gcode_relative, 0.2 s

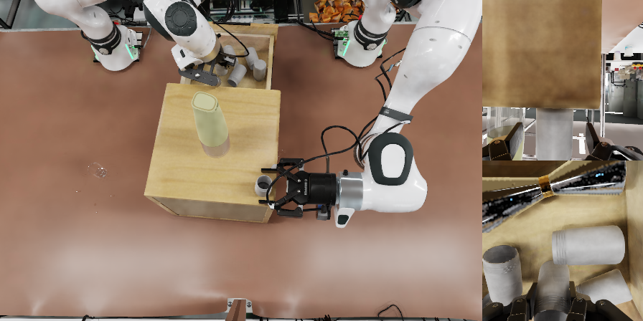R 230 -48 255, -37 14 -92, -36 -93 0, 40. L 676 73 361, -10 -98 -16, 100 -10 0, 76. Camera 854 37 1046, -34 -2 -94, 0 100 -2

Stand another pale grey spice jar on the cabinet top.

T1 G91 G1 X0.4 Y1.1 Z21.7 A0.5 B-0.6 C-0.4 S0.1
T2 G91 G1 X0.4 Y12.6 Z10.6 A0.1 B-0.2 C-0.2 S76.3
